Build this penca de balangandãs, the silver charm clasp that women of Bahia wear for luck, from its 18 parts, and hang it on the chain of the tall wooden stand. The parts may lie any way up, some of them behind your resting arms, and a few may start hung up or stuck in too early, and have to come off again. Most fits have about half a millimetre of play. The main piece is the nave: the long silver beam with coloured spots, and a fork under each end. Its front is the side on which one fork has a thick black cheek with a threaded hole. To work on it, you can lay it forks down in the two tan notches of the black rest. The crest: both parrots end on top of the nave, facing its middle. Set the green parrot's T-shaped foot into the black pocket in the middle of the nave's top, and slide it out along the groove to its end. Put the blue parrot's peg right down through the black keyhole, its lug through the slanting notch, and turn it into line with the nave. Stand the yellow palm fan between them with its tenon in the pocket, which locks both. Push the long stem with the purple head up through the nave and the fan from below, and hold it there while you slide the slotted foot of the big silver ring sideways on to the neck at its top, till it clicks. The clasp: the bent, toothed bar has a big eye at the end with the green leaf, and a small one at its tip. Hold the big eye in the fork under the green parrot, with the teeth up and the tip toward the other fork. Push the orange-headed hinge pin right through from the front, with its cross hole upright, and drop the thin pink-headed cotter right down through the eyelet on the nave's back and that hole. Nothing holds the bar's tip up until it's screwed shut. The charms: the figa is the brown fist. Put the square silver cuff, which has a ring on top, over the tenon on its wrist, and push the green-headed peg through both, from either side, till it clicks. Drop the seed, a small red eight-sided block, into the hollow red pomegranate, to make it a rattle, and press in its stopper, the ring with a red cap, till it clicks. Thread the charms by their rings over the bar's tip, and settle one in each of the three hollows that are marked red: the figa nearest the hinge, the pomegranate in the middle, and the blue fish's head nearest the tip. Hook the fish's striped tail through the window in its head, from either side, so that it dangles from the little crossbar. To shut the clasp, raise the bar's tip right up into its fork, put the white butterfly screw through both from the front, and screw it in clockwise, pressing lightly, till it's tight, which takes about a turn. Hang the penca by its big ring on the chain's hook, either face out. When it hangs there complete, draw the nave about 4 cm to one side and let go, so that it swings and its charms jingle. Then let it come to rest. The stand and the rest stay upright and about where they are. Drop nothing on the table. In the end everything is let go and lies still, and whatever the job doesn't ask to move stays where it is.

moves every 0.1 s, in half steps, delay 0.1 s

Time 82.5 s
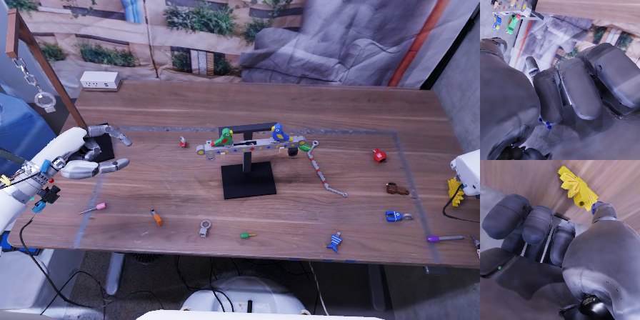C555 R668697369500596526401496516037e619618271 L437636350579559514494486599031e395641226

R504514496e500492508 L428504503483490489500
R506496502 L424502505483488489500
R504496502 L450500504490492492500
L452498508492494494500
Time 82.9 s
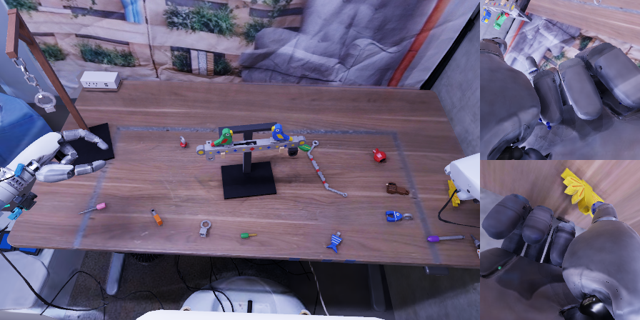C555 R669700368502597525401498517037e619619272 L425637350582556512487497599031e394639224

L441496515492494496500
L425496521490492496500
L449490518496496498500
Re504488504 L451488524496496500500
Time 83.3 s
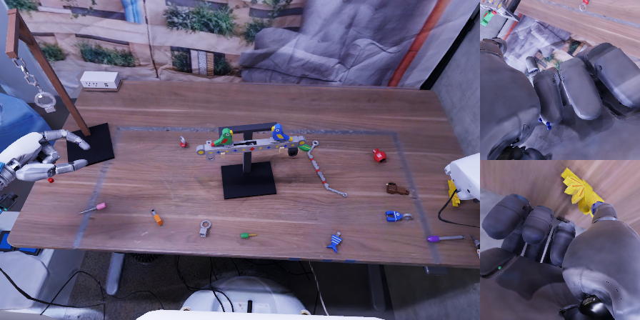C555 R669700369502597525401498517037e619619272 L412639352582556511483505598031e391636227

Re504486504 L445488530496496504500
R504496502 L434488537496494504500
L453484528
L457484534498498504500
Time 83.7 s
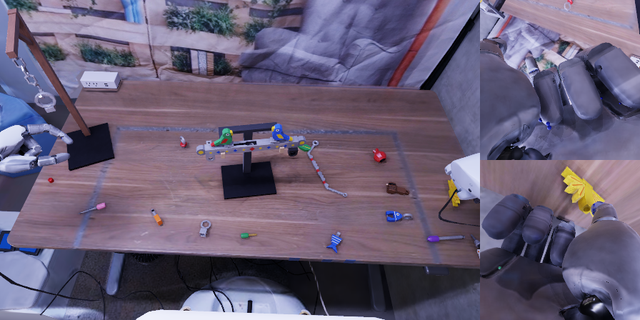C555 R669700369503597525401498517037e619617272 L401639357580559511481509598031e387633234

L454484540496498508500
L442480551499496512500
L462482536500498508500
L464482540498496508500
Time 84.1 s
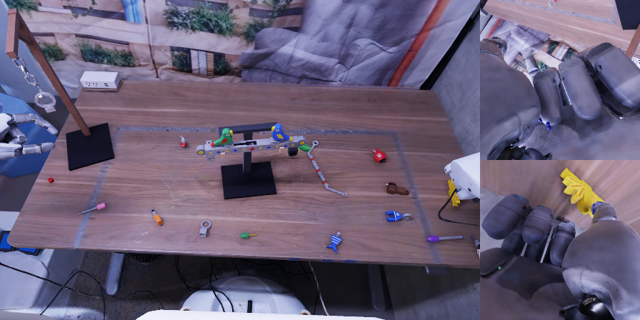C555 R669700369502597525401498517037e619617272 L391638363576565510478510597031e384628243

L458482548496496510500
L450478556497496512500
Re504488504 L468478543500498508500
Re504486504 L470478545500496510500
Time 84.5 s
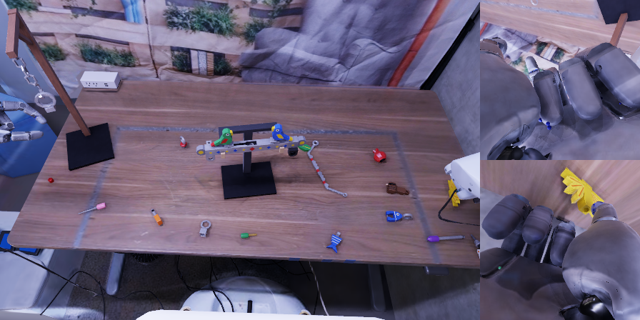C555 R669700369502597526401498517037e619617273 L382637371570571509475512596031e381623253

L462480552499496512500
L455472560497496514500
L470472547500496508500
L472470547500496508500
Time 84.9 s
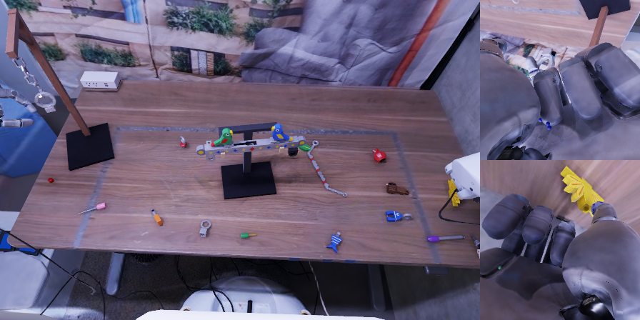C555 R669700369502597526401498517037e620616273 L374636379563578509472512595031e381617264

L468478549498496510500
L468472551498496510500
L478466547502496506500
L488470537502498504500
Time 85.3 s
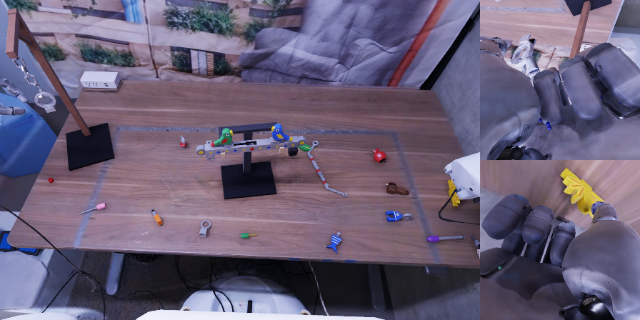C555 R669700369502597525401498517037e620615273 L367634387556583507468513594031e382611275

L495484532
L499492530502498502500
L503494528e509494524
L505494524502500502500
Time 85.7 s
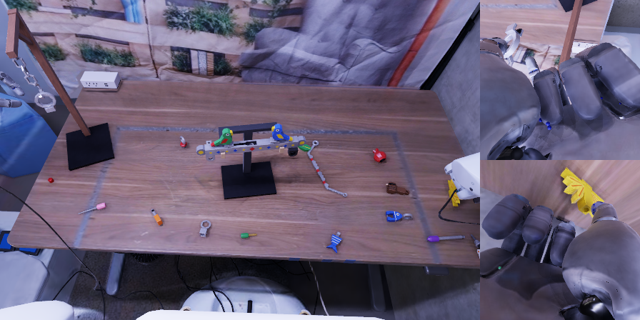C555 R669700369502597525401498517037e620615273 L364634391553585507466513593031e383608282

L505496522500500500500
Re502488504 L505494522502500500500
Re502488504 L505494522502498500500
L505494520
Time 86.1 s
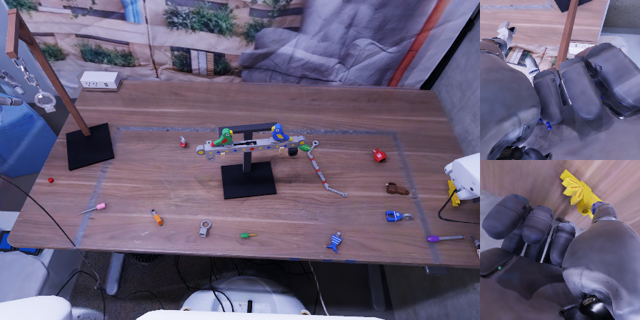C555 R669700369502597526401498517037e620614273 L363635394551586507465513593031e385606285

L507494514
R498504498 L509492512
R498504498 L508492510
L508492508
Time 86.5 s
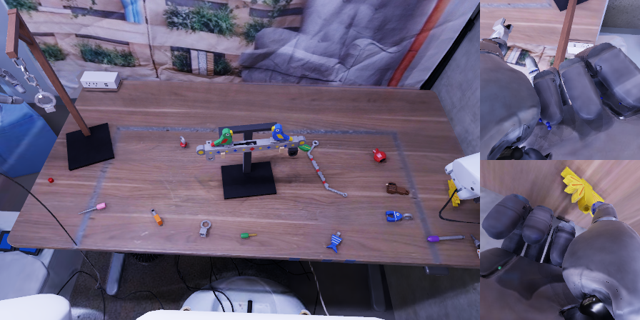C555 R669700369502597525401498517037e620614273 L363635395551586507464513592031e385606287

L508492508
L508492508
L506494506
L504496504
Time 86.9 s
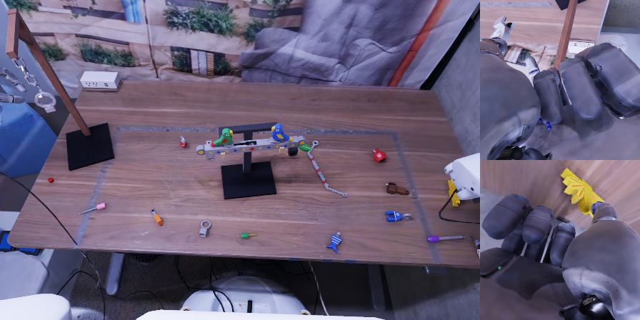C555 R669700369502597525401498517037e620614273 L363635395551586507464513592031e385606287

L502496502
hold
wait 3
L514508495508502510494
L528516491519502517494
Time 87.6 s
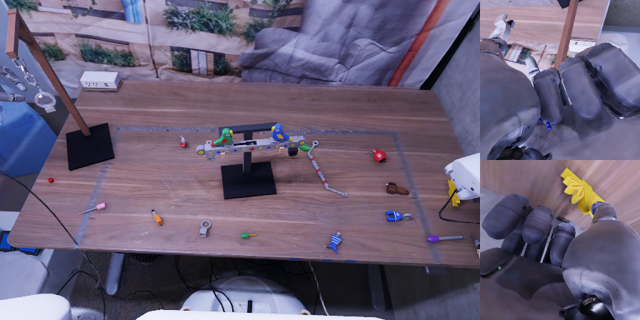C555 R669700369502597525401498517037e620614274 L364633396551586510464511593029e385607285

R500514504500502496500 L525536481511502516500
R500526508500504494500 L515548479498502508500
R494534510 L510532490
R498524506498502498500 L506516498500500502500
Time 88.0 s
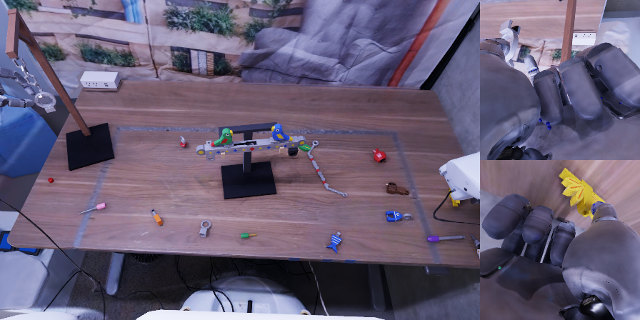C555 R669703370505597525402500518037e618616275 L368637395544588515465501594025e382613274

R502516504 L504512500
R500516504 L504514500
R498516504 L504514500
R498516504 L504514500
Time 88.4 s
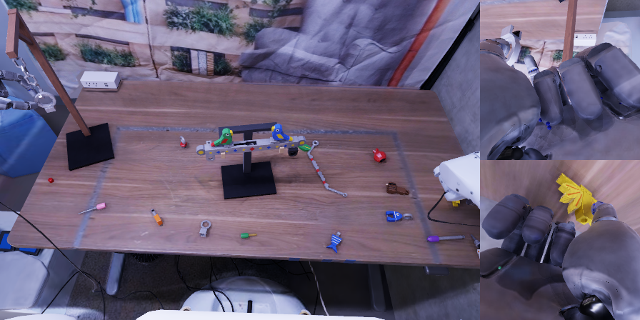C555 R669707370506597525402501519037e616618278 L370639395544588516465501594025e382614273

R498508506500500500487 L504510502500500500491
R500504506500500500487 L504506502500500500491
R500502506500500500489 L504504502500500500491
R500502506500500500495 L504504502500500502495
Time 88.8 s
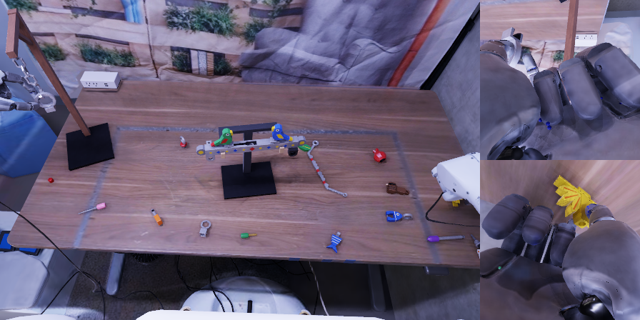C555 R670708371506597525402501519021e615619279 L370640396544588516465501594013e382614273

R500502506500500500493 L502504502
R500502504 L502502500
R500502502500500500488 L500502500498500500492
R498502502500500500490 L500502500498500500492e504508504
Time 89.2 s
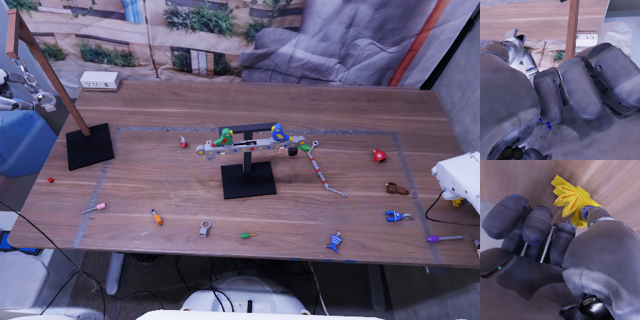C555 R670708372506597525402501520013e614619280 L371641396544589516465500594008e382615273

R498502502500498500490
R498502502500498500490
R498502500
hold
